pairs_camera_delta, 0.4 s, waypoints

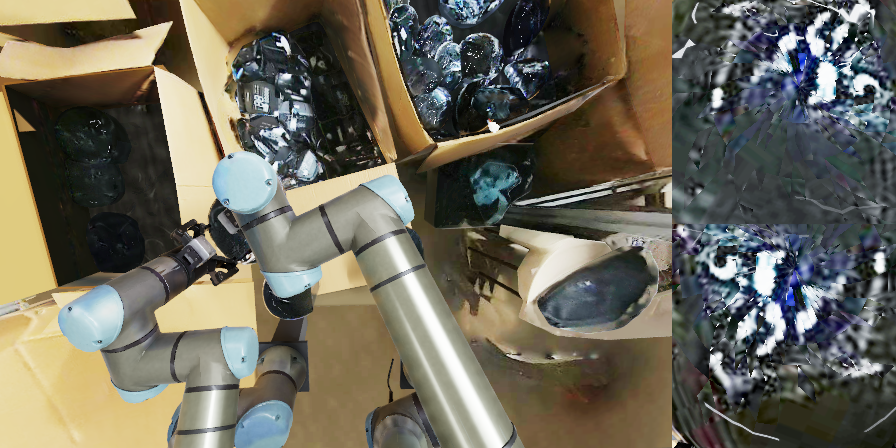R -148 -52 635, -12 -1 99, -62 -78 -9, 88. L -263 39 644, 23 -31 92, 62 77 11, 88. Camera 1089, 1 13 -99

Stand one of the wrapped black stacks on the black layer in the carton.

R: position x=-31 y=+5 z=+0 rotation rx=+0.0 ry=+0.0 rz=+0.6 | L: position x=-27 y=+1 z=+0 rotation rx=+0.2 ry=+0.0 rz=+0.2
